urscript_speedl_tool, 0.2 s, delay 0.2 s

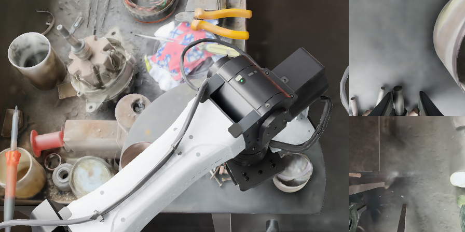R 278 599 265, 1 88 47, 100 1 -5, 98. L 21 690 230, -2 100 6, 43 7 -90, 25. Camera 905, -10 91 41, 99 11 0

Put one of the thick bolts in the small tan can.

speedl(in_tool([0.000, 0.000, 0.000, 0.00, 0.00, 0.00]), a=5) # right
rq_move(0) # right
speedl(in_tool([0.000, 0.000, 0.000, 0.00, 0.00, 0.00]), a=5) # left
rq_move(205) # left
